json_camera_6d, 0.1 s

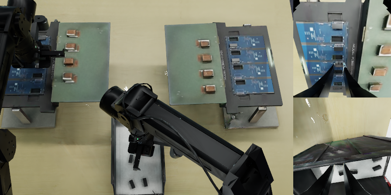R -2 119 899, 9 43 90, -21 89 -40, 20. L -291 -86 951, -1 27 96, 100 -1 1, 22. Camera 958, -1 -41 -91
{"right": {"position": [-0.002, 0.119, 0.899], "rotation": [0.974, 0.149, -0.173, -0.208, 0.891, -0.403], "gripper": 0.020}, "left": {"position": [-0.291, -0.086, 0.951], "rotation": [-0.014, -0.964, 0.267, 1.000, -0.011, 0.015], "gripper": 0.022}}

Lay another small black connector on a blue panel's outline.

{"right": {"position": [-0.004, 0.120, 0.900], "rotation": [0.975, 0.150, -0.164, -0.206, 0.891, -0.405], "gripper": 0.008}, "left": {"position": [-0.291, -0.086, 0.951], "rotation": [-0.014, -0.962, 0.273, 1.000, -0.011, 0.014], "gripper": 0.030}}
